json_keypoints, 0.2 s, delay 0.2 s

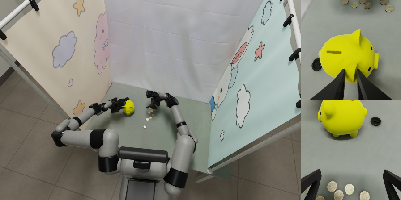R 511 26 92, -3 75 -66, 100 6 3, 88. L 454 206 99, 32 -60 -73, -95 -21 -24, 17. Camera -147 -32 1242, 51 3 -86, 8 -100 1
{"right": {"points": [513.6, -64.4, 171.2, 456.4, 22.8, 90.8, 564.6, 29.0, 93.6]}, "left": {"points": [415.2, 277.9, 186.9, 436.2, 201.8, 94.7, 470.8, 209.3, 103.6]}}

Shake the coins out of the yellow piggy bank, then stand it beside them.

{"right": {"points": [513.6, -64.2, 171.3, 455.8, 22.9, 90.8, 565.2, 29.2, 93.7]}, "left": {"points": [415.5, 278.0, 187.2, 420.5, 198.4, 90.9, 487.1, 212.9, 108.1]}}
